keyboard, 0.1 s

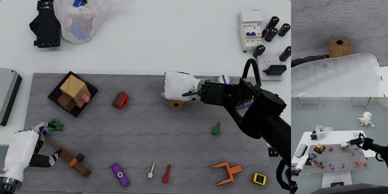R 104 882 350, 1 100 0, -99 1 16, 43, tips -56 108 187, -62 173 204, -63 120 151, -83 124 141, -103 129 132. L -247 802 185, 75 55 37, -22 -31 92, 58, tips 35 101 187, 37 192 197, 43 127 147, 64 131 139, 85 135 132. Camera 977, 0 93 36, 100 0 0

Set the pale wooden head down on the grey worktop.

R> r10 s4 k1 e1 j3 x43 L> d15 r2 s1 e2 l3 x2
